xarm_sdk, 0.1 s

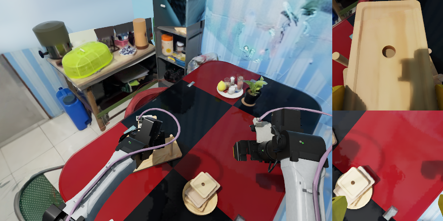R 273 -275 299, 46 2 -89, -1 -100 -2, 94. L 385 113 233, 72 9 -68, 11 -99 -1, 87. Camera -49 4 852, 69 4 -72, 2 -100 -3
right.set_servo_cartesian([273.0, -274.9, 299.1, -178.4, -27.2, -1.2])
right.set_gripper_position(850)
left.set_servo_cartesian([384.8, 113.0, 232.8, -179.1, -46.9, 5.9])
left.set_gripper_position(786)

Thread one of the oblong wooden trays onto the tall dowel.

right.set_servo_cartesian([273.0, -274.8, 299.2, -178.4, -27.2, -1.2])
left.set_servo_cartesian([386.5, 112.3, 227.0, -178.4, -45.7, 5.0])
left.set_gripper_position(412)
